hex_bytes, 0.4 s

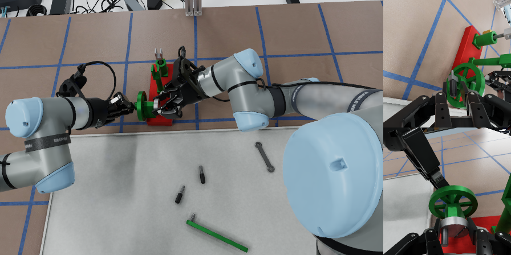R -130 723 395, -83 56 -6, 3 15 99, 46. L -212 705 377, 44 76 48, 72 -62 32, 26. Camera 792, -3 91 41, 100 4 0

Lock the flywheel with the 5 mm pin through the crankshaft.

800800800800800800ED883B8B35F3800800800B60
